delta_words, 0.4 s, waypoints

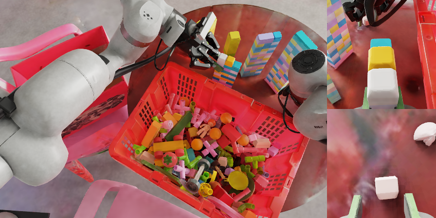R 453 845 326, 40 91 -1, -4 1 -100, 47. L 146 703 431, 78 49 -38, -43 -1 -90, 24. Camera 878, -4 93 37, 100 4 0

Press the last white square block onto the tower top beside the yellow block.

R right 4 up 4 near 3 ccw 1 tipright 1 close 1 L left 1 down 4 away 1 tipaway 0 close 24
